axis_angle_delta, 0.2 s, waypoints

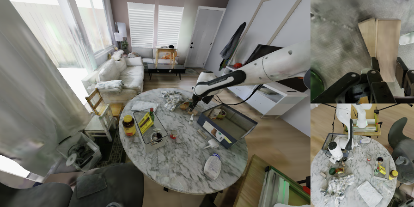R 644 -219 64, 0 0 -100, -16 99 0, 24. Camera 381 449 609, 60 -50 -63, -61 -79 5

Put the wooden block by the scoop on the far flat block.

position: 0.6 -0.8 -1.2; rotation: -0.81 -0.43 0.39 0.2; gripper: 0.0
